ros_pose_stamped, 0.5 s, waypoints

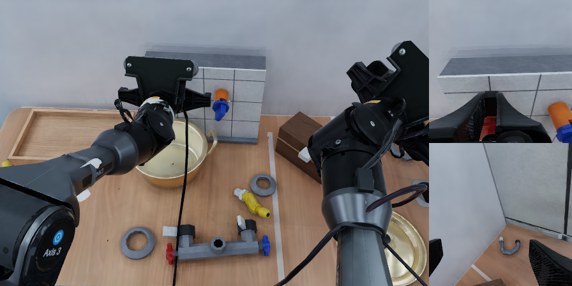R 287 -301 314, 70 -62 -36, -72 -62 -32, 92. L 429 78 207, 94 -1 -34, -2 -100 -1, 14. Camera -133 -41 702, 64 4 -77, 6 -100 0
right_pose: {position: {x: 0.2874, y: -0.3014, z: 0.3142}, orientation: {x: 0.710, y: -0.422, z: 0.554, w: 0.105}}
right_gripper: {position: 0.0918}
left_pose: {position: {x: 0.4287, y: 0.0785, z: 0.2070}, orientation: {x: 0.820, y: -0.010, z: 0.573, w: 0.001}}
left_gripper: {position: 0.0141}

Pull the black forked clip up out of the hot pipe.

right_pose: {position: {x: 0.2875, y: -0.3009, z: 0.3139}, orientation: {x: 0.710, y: -0.422, z: 0.554, w: 0.105}}
left_pose: {position: {x: 0.4269, y: 0.0790, z: 0.2438}, orientation: {x: 0.818, y: -0.011, z: 0.576, w: 0.001}}
left_gripper: {position: 0.0000}
